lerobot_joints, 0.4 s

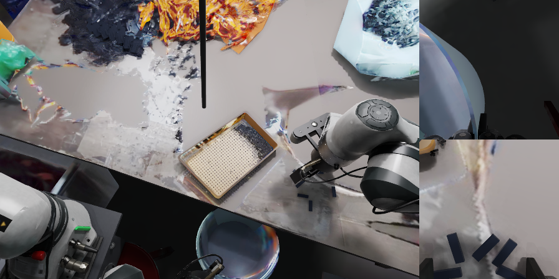R joints 111 -77 -107 -151 -96 112 36, 325 -206 12, -2 6 -100, 69 -72 -6, 89. L joints -9 -79 -125 -144 -105 139 72, -2 -7 -56, 30 -16 -94, -81 48 -34, 5. Camera 0 3 851, 38 10 -92, 27 -96 1
{"right_j1.pos": 110.6, "right_j2.pos": -77.1, "right_j3.pos": -107.0, "right_j4.pos": -151.2, "right_j5.pos": -96.4, "right_j6.pos": 112.0, "right_j7.pos": 36.1, "right_grip.pos": 100, "left_j1.pos": -9.3, "left_j2.pos": -78.8, "left_j3.pos": -125.2, "left_j4.pos": -144.2, "left_j5.pos": -105.5, "left_j6.pos": 138.6, "left_j7.pos": 72.5, "left_grip.pos": 6}

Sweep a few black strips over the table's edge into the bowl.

{"right_j1.pos": 111.3, "right_j2.pos": -77.5, "right_j3.pos": -108.3, "right_j4.pos": -150.6, "right_j5.pos": -98.0, "right_j6.pos": 112.6, "right_j7.pos": 36.5, "right_grip.pos": 100, "left_j1.pos": -7.2, "left_j2.pos": -79.4, "left_j3.pos": -124.9, "left_j4.pos": -144.7, "left_j5.pos": -108.9, "left_j6.pos": 138.0, "left_j7.pos": 77.9, "left_grip.pos": 0}
